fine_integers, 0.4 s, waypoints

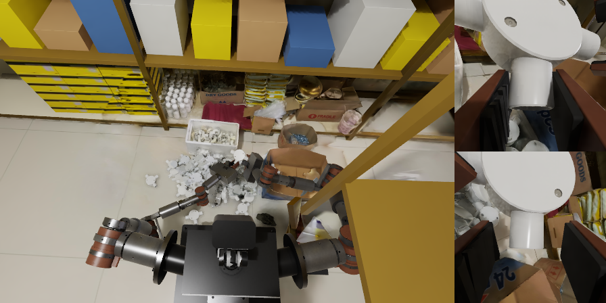R 521 -100 370, 75 22 -63, 66 -28 69, 41. L 515 -31 329, 71 -67 -24, -56 -73 38, 23. Camera -89 23 1607, 47 0 -88, 3 -100 2
52066,-9954,36982,19763,16257,11263,4140,51471,-3053,32935,20158,-3581,13449,2296

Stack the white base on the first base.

49968,-9423,39111,19708,16325,11274,4170,51468,-3060,32941,20157,-3573,13444,0
